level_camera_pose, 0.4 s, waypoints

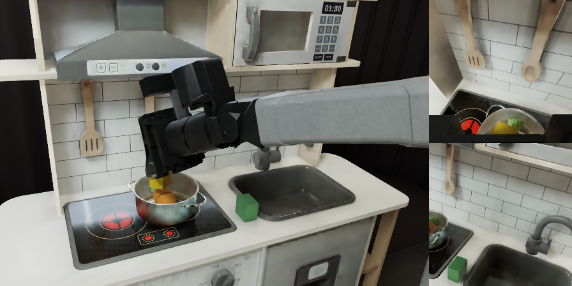R -81 305 577, -59 46 66, 73 -2 68, 35. Camera 402, 2 39 92, 100 -6 0
R480576394441546566573498568035

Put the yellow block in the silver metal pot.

R477583393439549562571499571000
